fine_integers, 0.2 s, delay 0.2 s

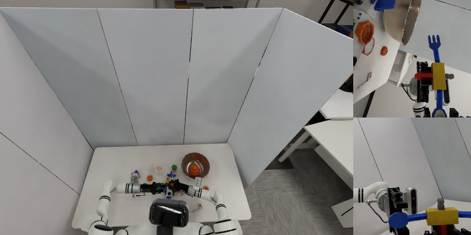R 330 -11 185, 33 94 -1, 89 -32 -32, 17. L 284 23 225, -2 -100 -8, 31 -8 95, 36. Camera -84 -34 1295, 66 -4 -75, -4 -100 1
32989,-1124,18536,-15512,-7565,-12100,1686,28433,2275,22451,16351,2435,-2554,3561

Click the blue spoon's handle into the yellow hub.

33094,-1174,18410,-15583,-7532,-12095,0,28447,3711,22687,16320,2400,-2566,3616
